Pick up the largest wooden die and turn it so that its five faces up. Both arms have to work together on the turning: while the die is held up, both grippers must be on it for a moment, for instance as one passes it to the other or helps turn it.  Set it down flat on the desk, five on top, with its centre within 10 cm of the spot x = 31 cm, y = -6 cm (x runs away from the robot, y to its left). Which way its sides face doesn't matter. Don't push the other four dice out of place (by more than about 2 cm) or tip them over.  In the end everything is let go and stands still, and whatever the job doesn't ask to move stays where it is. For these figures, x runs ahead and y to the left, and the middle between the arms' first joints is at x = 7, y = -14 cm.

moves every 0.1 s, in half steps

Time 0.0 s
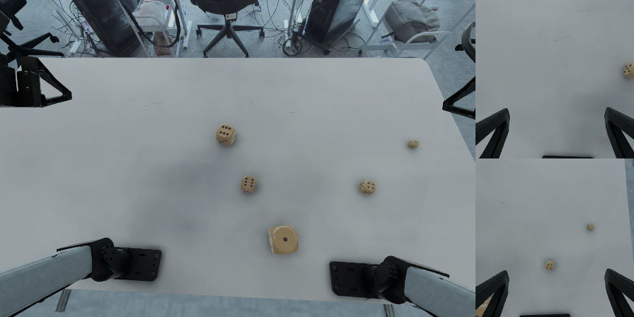C566 R592565299503588547600500493098 L413566309500588547600501498098

R482514488498488499500
R465528478497476497500
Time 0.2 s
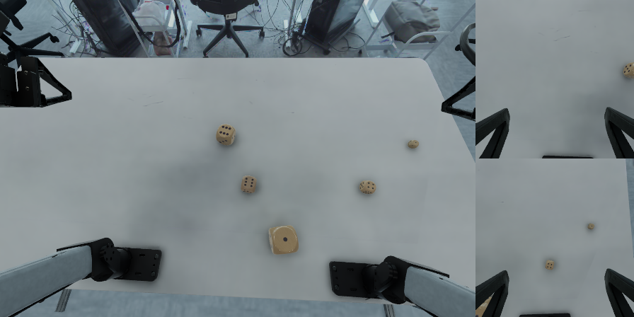C566 R592565299503588547600500493098 L413566309500588547600501498098

R436552455494452493500
R410558444497432490500
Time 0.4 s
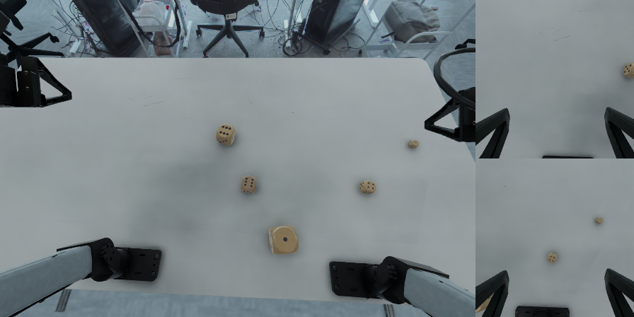C566 R586573293499591541600499505098 L413566309500588547600501498098

R396562439499420490500
R393564442501416489500
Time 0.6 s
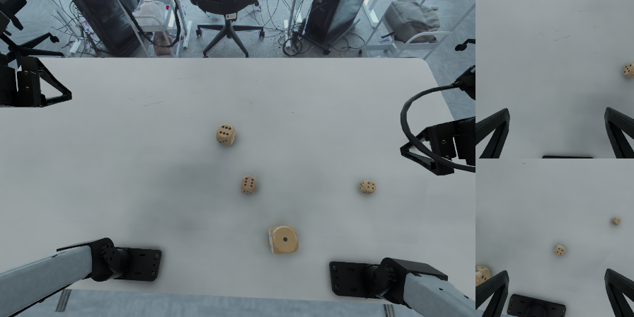C566 R578579287492592538597497526098 L413566309500588547600501498098

R396566446500416492500
R396570446500416492500
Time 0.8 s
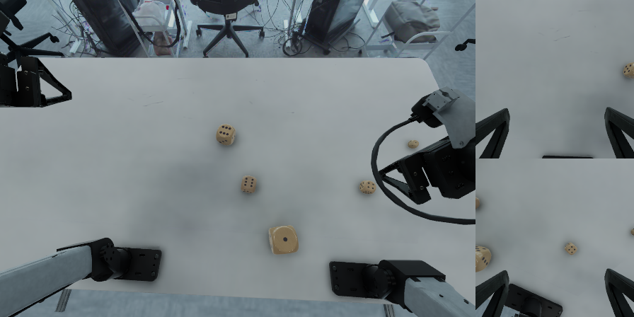C566 R569585281487594533588496547098 L413566309500588547600501498098

R398570445500416492500
R395570444500418492500
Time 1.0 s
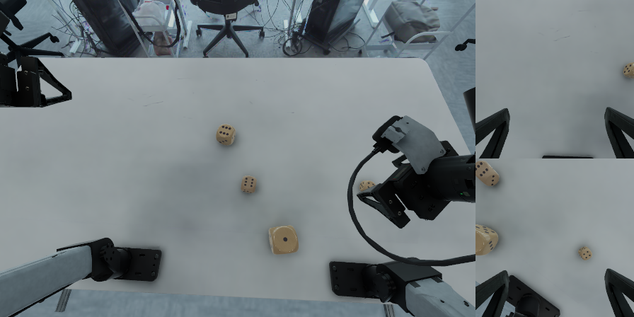C566 R560592275482595526575496566098 L413566309500588547600501498098

R398570445498420492500
R400572446498422492500
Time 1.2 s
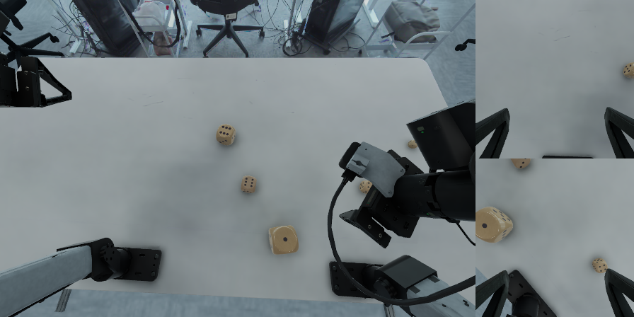C566 R554597271479596520562497579098 L413566309500588547600501498098

R403574448498426494500
R401576448498426494500
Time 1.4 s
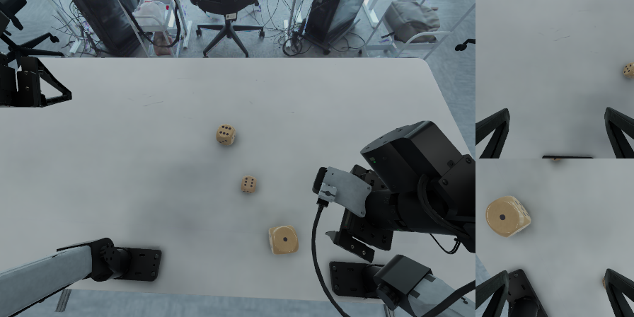C566 R544605263478597511538498592098 L413566309500588547600501498098

R397576449498426494500
R393576449499426496500
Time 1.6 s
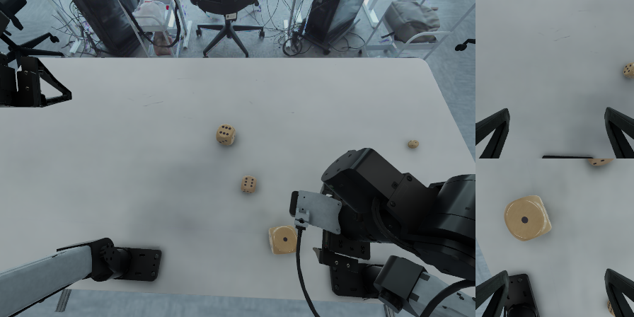C566 R537612258480598503518500598098 L413566309500588547600501498098

R408560461499438498500
R426548473501452502500
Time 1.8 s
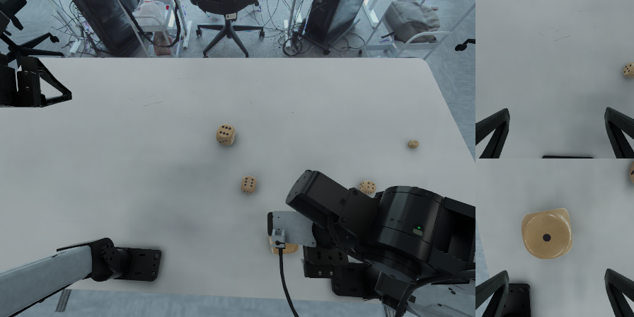C566 R530618253483599498501502600098 L413566309500588547600501498098

R452520490502472508500
R472508495502484508500
